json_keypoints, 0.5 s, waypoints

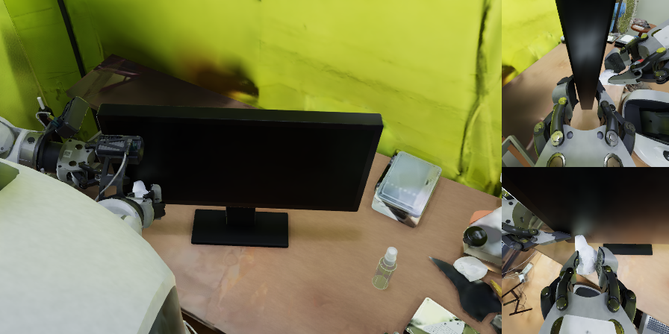R 390 122 172, 74 23 -63, 29 -96 0, 32. L 430 177 183, 27 -94 -20, -96 -28 -1, 31. Camera -44 -228 863, 62 22 -76, 33 -94 0
{"right": {"points": [301.0, 94.8, 247.6, 382.5, 147.3, 172.1, 397.7, 97.4, 171.9]}, "left": {"points": [396.8, 289.7, 206.3, 405.5, 169.8, 182.5, 454.1, 183.8, 183.1]}}

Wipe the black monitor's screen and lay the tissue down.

{"right": {"points": [308.7, 94.8, 230.3, 390.3, 142.8, 153.2, 403.3, 99.3, 153.3]}, "left": {"points": [396.8, 289.7, 206.3, 408.3, 170.6, 182.5, 451.3, 183.0, 183.1]}}
